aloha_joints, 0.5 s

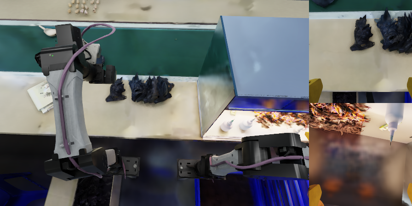R joints -97 95 81 -85 -55 66, 100 -476 206, 83 -2 -56, -11 98 -19, 94. L joints 13 78 97 -83 6 11, 275 237 291, 44 0 -90, 1 -100 1, 94. Camera -82 13 810, 44 2 -90, 4 -100 0
[0.227, 1.359, 1.692, -1.457, 0.097, 0.186, 1.00, -1.701, 1.666, 1.415, -1.479, -0.966, 1.149, 1.00]

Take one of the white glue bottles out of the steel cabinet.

[0.227, 1.359, 1.692, -1.457, 0.097, 0.186, 1.00, -1.700, 1.661, 1.414, -1.471, -0.963, -0.021, 1.00]
